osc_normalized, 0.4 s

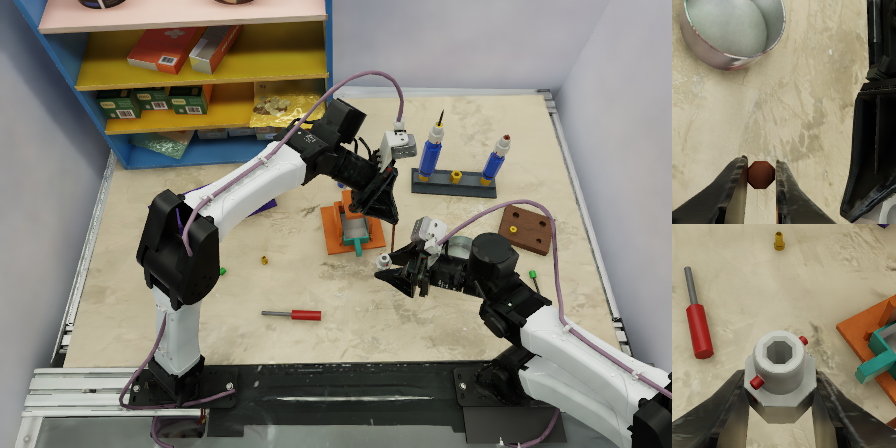R 184 -68 163, 34 93 -17, 94 -35 -1, 28. L 279 -90 192, -19 -85 -49, -91 -4 41, 12. Camera -165 22 949, 49 0 -87, -1 -100 0

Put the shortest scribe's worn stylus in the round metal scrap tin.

[0.000, 0.000, 0.000, 0.000, 0.000, 0.000, 1.00, 0.086, -0.337, -0.101, 0.000, 0.113, 0.102, 1.00]
